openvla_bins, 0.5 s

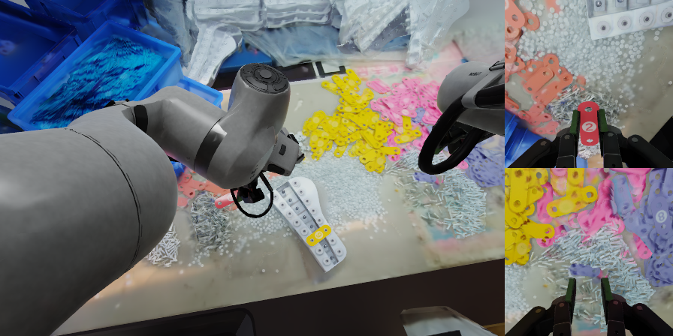R 469 -48 787, 0 43 90, 100 -3 2, 34. L -30 53 726, -14 51 85, 47 78 -40, 24. Camera 790, 0 -44 -90

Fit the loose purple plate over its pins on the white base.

173 109 153 128 111 94 98 183 126 146 127 122 116 1
